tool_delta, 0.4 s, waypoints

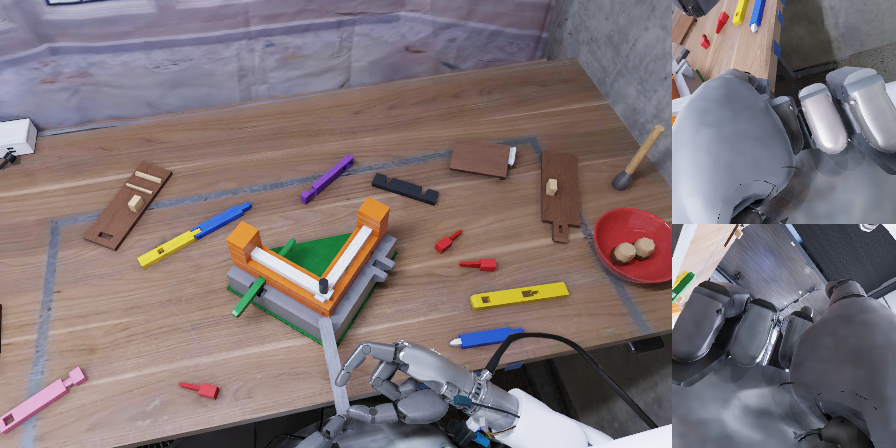R 16 674 197, -92 0 -38, 38 17 -91, 25, tips -31 -140 247, -30 -175 249, -8 -135 151, 11 -139 143, 32 -146 135. L 16 800 199, 74 8 67, -1 99 -11, 9, tips -18 158 235, -18 174 236, 0 141 147, 18 145 139, 35 150 128. Camera 883, 0 83 56, 100 0 0

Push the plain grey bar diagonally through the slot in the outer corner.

R500500500500500500499t500500500i500499500m500500500 L503507510500499496491t500500500
